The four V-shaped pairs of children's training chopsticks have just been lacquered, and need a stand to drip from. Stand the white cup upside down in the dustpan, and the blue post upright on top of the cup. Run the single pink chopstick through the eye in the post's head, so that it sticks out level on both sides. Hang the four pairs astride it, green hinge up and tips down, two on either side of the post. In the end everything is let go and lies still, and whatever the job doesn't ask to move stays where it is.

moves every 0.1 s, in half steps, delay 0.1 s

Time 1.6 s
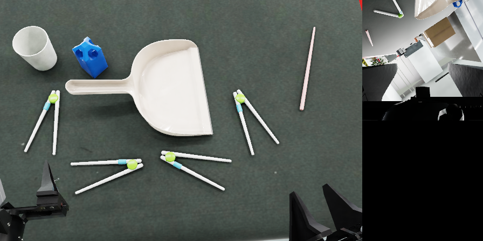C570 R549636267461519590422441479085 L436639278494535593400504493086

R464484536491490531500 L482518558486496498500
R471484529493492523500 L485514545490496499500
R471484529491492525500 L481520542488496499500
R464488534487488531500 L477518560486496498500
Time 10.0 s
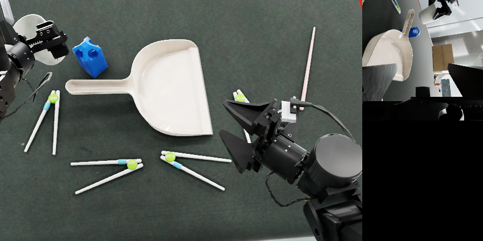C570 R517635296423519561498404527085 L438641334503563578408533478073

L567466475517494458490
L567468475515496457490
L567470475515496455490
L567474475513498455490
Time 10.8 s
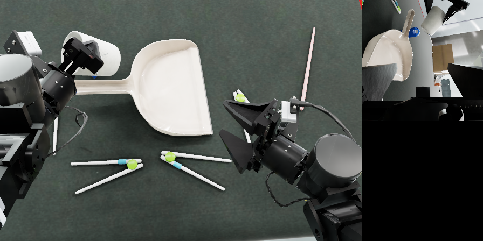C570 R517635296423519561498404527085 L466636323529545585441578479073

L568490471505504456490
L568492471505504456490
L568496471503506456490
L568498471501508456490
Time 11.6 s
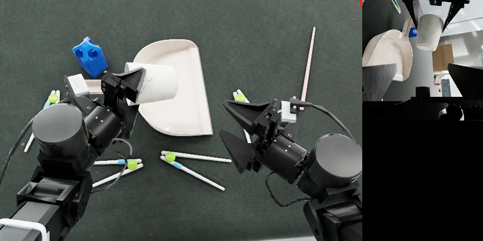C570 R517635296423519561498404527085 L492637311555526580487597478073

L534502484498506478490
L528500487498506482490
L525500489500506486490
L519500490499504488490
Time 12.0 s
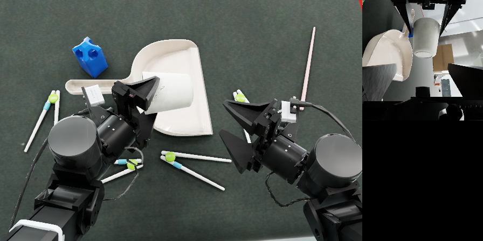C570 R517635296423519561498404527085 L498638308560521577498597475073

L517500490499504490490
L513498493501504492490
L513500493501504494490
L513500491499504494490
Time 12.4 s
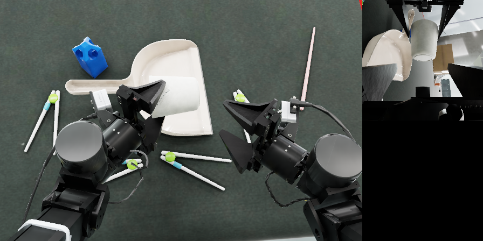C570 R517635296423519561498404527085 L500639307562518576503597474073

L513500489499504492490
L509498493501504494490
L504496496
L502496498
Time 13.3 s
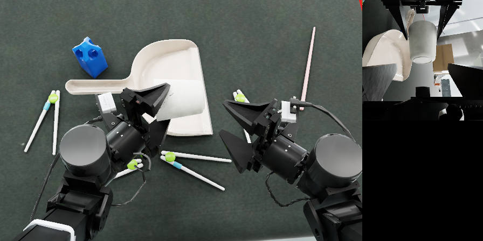C570 R517635296423519561498404527085 L502639306564517575506596473073

hold
hold
R484504514
R468508531
R462510536
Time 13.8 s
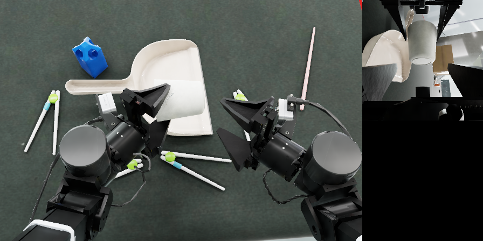C570 R514636298422519560498404527085 L502639306564517575506596473073

R470512535
R477510530
R481508524
R484506518
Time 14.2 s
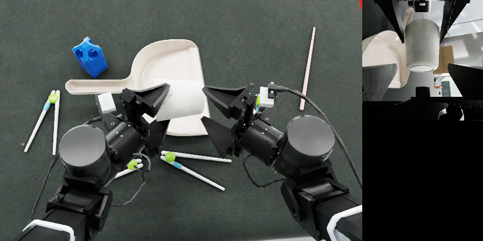C570 R508638304422519560497404527085 L502639306564517575506596474073

R488506515
R491508513
R491508513
R491506513
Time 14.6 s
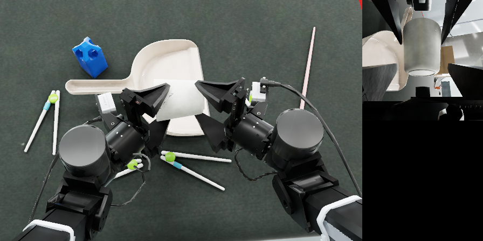C570 R506638306422519560497404527085 L502639306564517575506596474073

R491506513
R493506511
R497506508
R502504504
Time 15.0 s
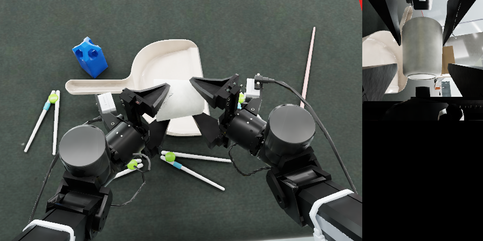C570 R504639308422519560497404527085 L502639306564517575506596474073

R502502502
R502502502
R502502502
R502502502
hold
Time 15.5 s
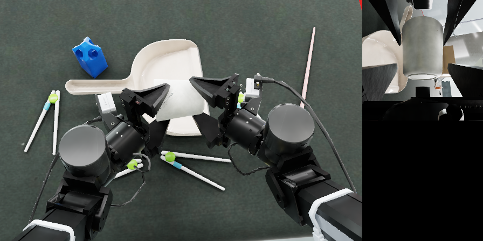C570 R504639308423519560497404527085 L502639306564517575506596474073

hold
R500502500500500500460
R500500500500500500460
R500500500500500500469
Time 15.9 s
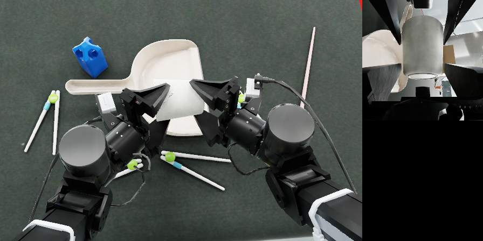C570 R504639308423519561498404527062 L502639306564517575506596474073

R500500500500500500479
R500500500500500500479
R500500500500500500479
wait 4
L502500500500500500514
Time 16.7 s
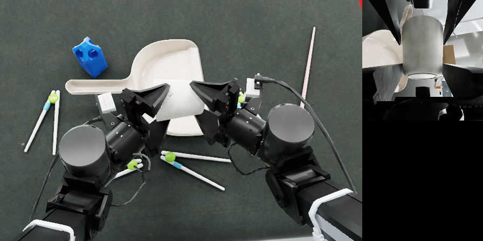C570 R504639308423519561498404527062 L502639306564517575506596474073

L500498500500500500514
L500500500500500500510
hold
hold
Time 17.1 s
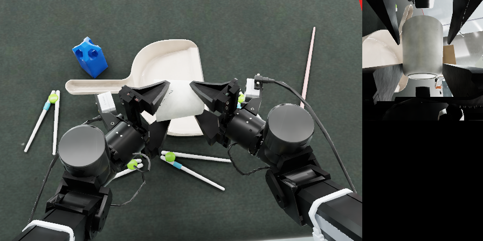C570 R504639308423520561497404528062 L502638306564516575506596474084

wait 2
R504500500 L493500489
R510500501 L484498480
R514498503502500496490 L466490464
R516498504505500492490 L453484451502500502500
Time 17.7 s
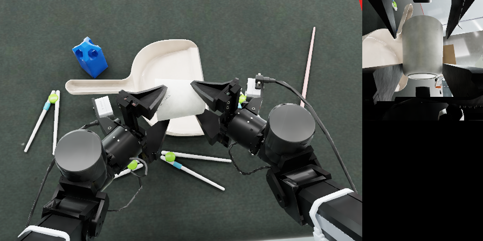C570 R506639309424520561497404528062 L499638302564517575506596473084

R512498499505498492490 L464484462
R506492503510496485490 L464484476505498511500
R502490504515496477490 L458484481506496519500
R495490508520494468490 L453486503507494531500
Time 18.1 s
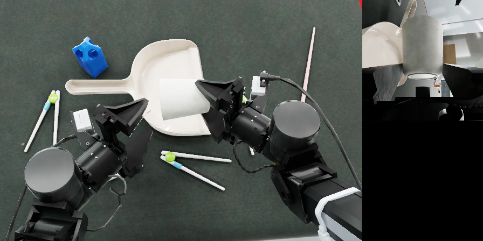C570 R507640309424524561489404524062 L491635296562519576501597475084

R491490509522494464490 L461490524506492537500
R489494509522494462490 L464494534505492543500
R491496509522494462490 L462494538505492545500
R491496511522492460490 L462498538503494547500
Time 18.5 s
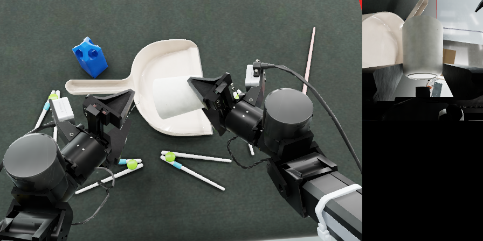C570 R505640311428533561467406511062 L484634302554529579478595479084

R491496511520490460490 L462502538503496547500
R491496509520490462490 L462506536501498546500
R493500507520488462490 L462512536499498546500
R493502509520488462490 L462514536499500546500
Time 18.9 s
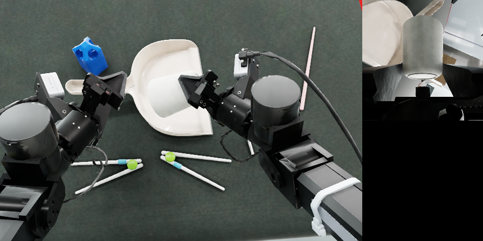C570 R503640313433542561445416497062 L477635310543541580453586481084

R493504509518488462490 L462516536497502546500
R491510509516486460490 L462518536495504546500
R491514507516484460490 L462522534495504546500
R493514507516484462490 L464526532493506546500
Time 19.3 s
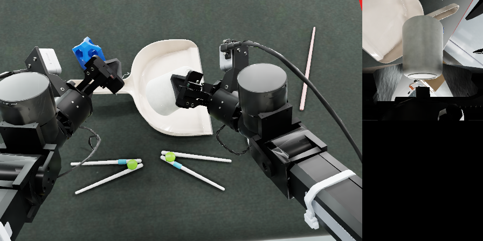C570 R502640315438550560428433482062 L470638317532552579431570482084

R493514507514484461490 L462528532493506546500
R493516509514484461490 L462532532491508545500
R493516507514482461490 L462534532491510545500
R493518507514480463490 L462536532489512545500
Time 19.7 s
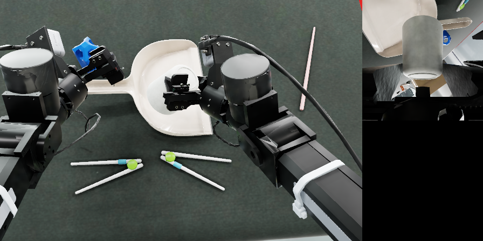C570 R501643317444558559418453469062 L463644323521563575413547485084

R493518507514480463490 L464536532489512543500
R493520507512480463490 L465540530488512541500
R493520507512478463490 L465540528486514541500
R493520505512478463490 L465540526486514539500
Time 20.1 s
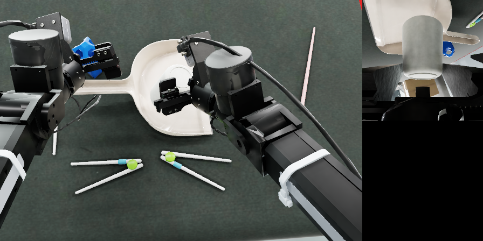C570 R500646319450565557415475455062 L456650330510572569403523491084

R493520505510478463490 L467536523486512537500
R493528505508480467490 L476528516489508527500
R496534504507480473490 L483520508492506517500
R500526502504488482490 L492510503495504508500
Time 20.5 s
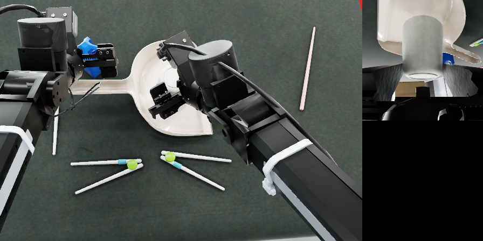C570 R499650321457571555418495443062 L450655333502577564400505497084

R500522502503494490490 L494506501
R498518502 L496504500
R498520502 L496504500
R498520502500498498490 L496504500
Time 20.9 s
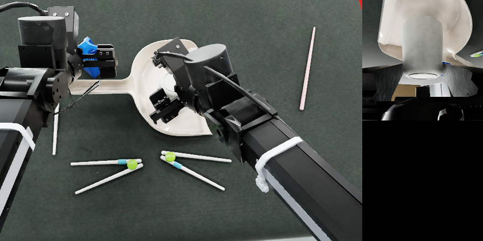C570 R499653321458572555420499441062 L450655333502577563400504498084

R498520502 L496504500
R500518500 L498502500
R498514502
R498514500
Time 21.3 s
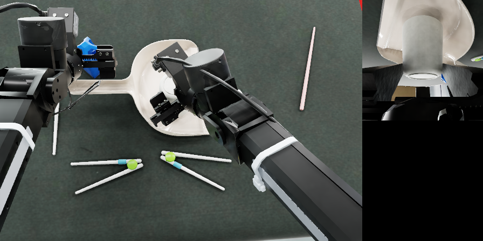C570 R499656321459573555420500440062 L450656333502578563400504498084

R500512500
R500508500
hold
hold
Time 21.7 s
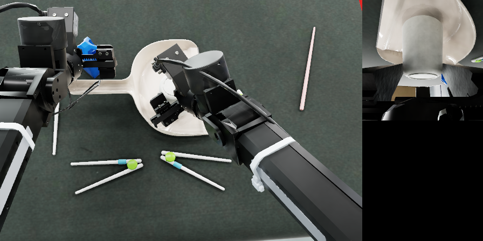C570 R499658321459573555420500440062 L450656333501578563400503498084

hold
R500508500
R500514498
R500514498
R500514500
R498514502
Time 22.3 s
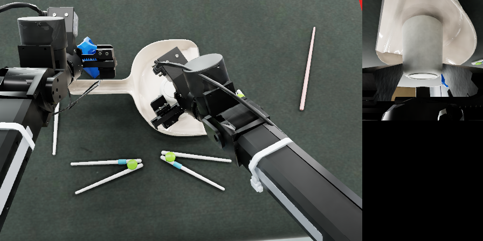C570 R499660321459573555420500440062 L450656333501578563400503498084

R498512502
R500508500
hold
hold
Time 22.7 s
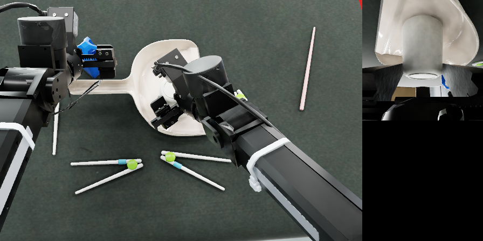C570 R499661322459572555420500440062 L450656333501578563400503498084

hold
hold
R500502498500500500517
R500502498500500500517
R500502498498500500512
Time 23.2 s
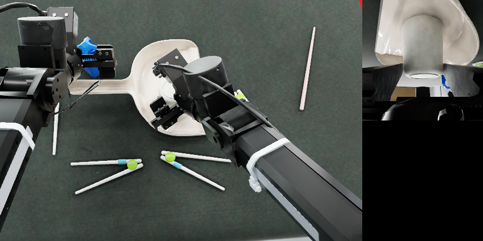C570 R499662321459572555420500440076 L450656333501578563400503498084

hold
hold
hold
hold
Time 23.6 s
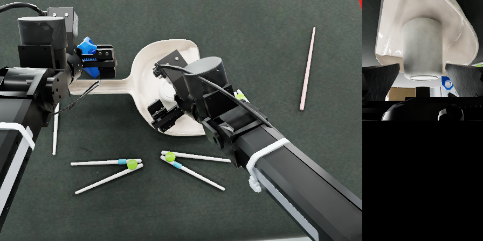C570 R499662321459573555420500440077 L450656333501578563400503498084

R502488498 L500504504
R505476494 L499508508
R517452488 L498518514
R526430485500504500500 L500524518
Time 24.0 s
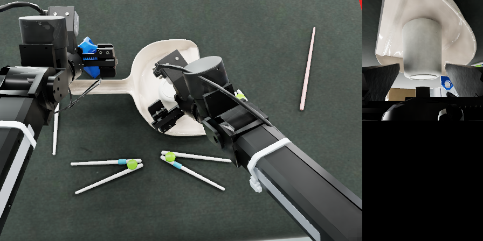C570 R500659320459573554420499440077 L450657335501577563400503498084

R549438491494512499500 L500528522
R567460495488518497500 L500528522502500500500
R551486497490516497500 L498516514
R554496504488518497500 L499510512
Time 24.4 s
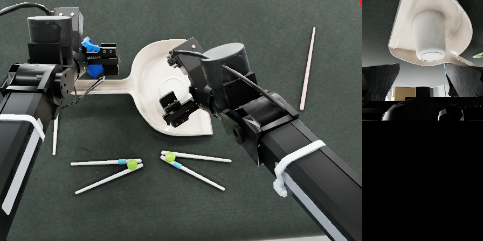C570 R509650319464576554416498446077 L450663338501578563400503498084

R562502507486522497500 L498508516
R563500509486522497500 L498510514
R571502512486526497500 L499514512
R571506512486526497500 L497514514
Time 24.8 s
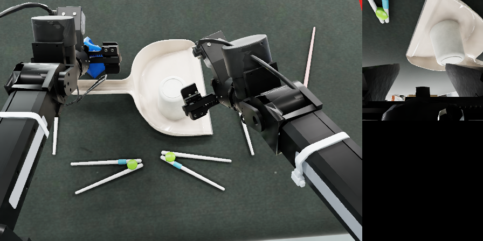C570 R519650320472581551410496458077 L450664341501577564400503498084

R563510509486524497500 L497512510
R567514509486524497500 L497514508
R571516510484526496500 L497512510
R563514509486524497500 L497510508
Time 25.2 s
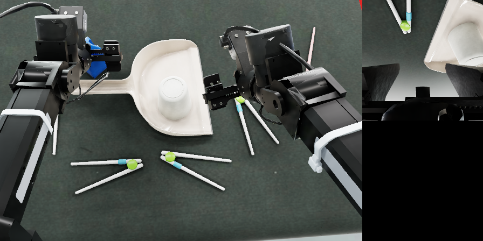C570 R530652322480586547404494471077 L450667343501577564400503498084

R568518507486526497500 L498510504
R572522508486526497500 L498508504
R566520507486524497500 L498504504
R568524507487526495500 L498504502
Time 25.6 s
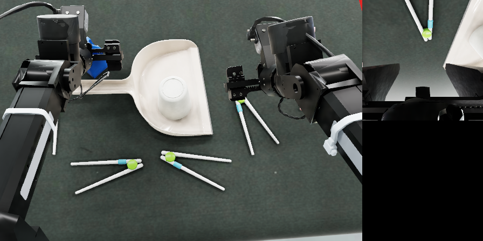C570 R543655324489590542401494487077 L450668344501577564400503498084

R570526508487528495500
R564526505486524497500
R568526505486524497500
R570528508486526497500
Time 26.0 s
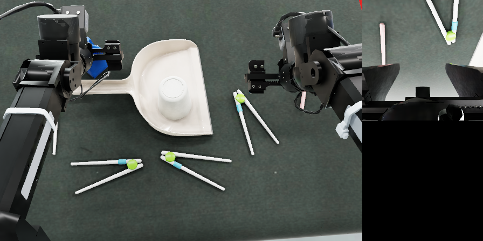C570 R554659326496593536400495502077 L450668344501577564400503498084

R566528505487526495500
R558526502489522495500
R546520501490518497500
R538516500492514497500
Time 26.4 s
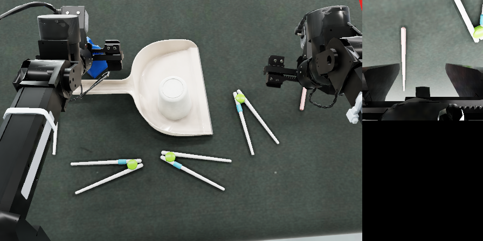C570 R563664328502595530401497515077 L450668344501577564400503498084

R532514499492512497500
R526512499494510497500
R522508498494508497500
R520508498494508495500
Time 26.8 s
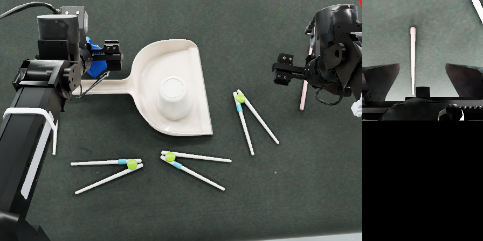C570 R567665328503596527402498520077 L450668344501577564400503498084

R521508496494508495500
R521510496496508498500
R522508498496508498500
R516504500496506498500
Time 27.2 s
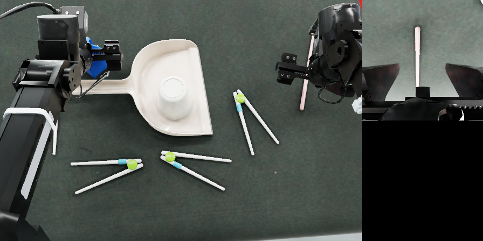C570 R570667329505597525403499524077 L450668344501577564400503498084

R511504495
R505504494
R504502496
R504502496
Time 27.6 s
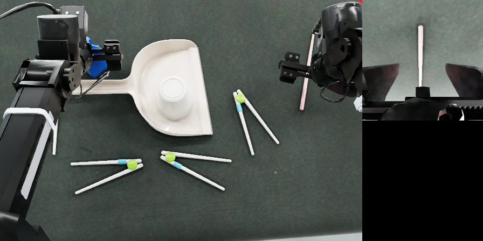C570 R571667329505597524403499525077 L450668344501577564400503498084

R504502496
R504502496
hold
hold
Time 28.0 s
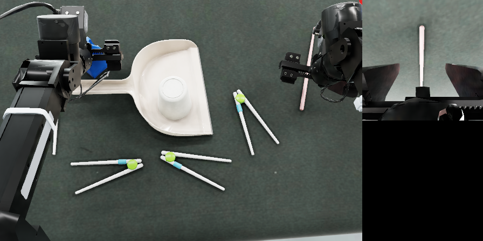C570 R571667329506597524403500525077 L450668344501577564400503498084

hold
hold
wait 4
L500500500500500500460
L500498500500500500460
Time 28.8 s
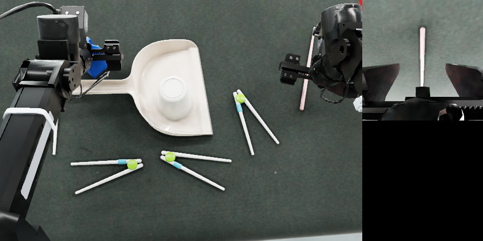C570 R571667328506597523403500525077 L450668344501577564400503498071

L500498500500500500469
L500500500500500500480
L500500500500500500480
L500500500500500500480
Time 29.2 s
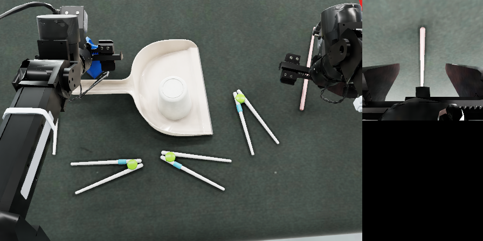C570 R571667328506597523403500525077 L449668344501577564400503498061

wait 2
L500492500
L500484500502500500490
L506460499508502501490
L513438495512504499490
L531408493522510500490
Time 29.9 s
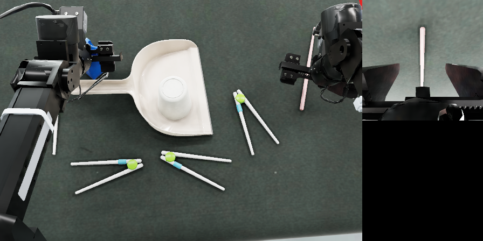C570 R571667328506597523403500525077 L450665343501577564400503498061

L548398487526518501490
L566396481528524501490
L573398478526526501490
L577404472524528503490
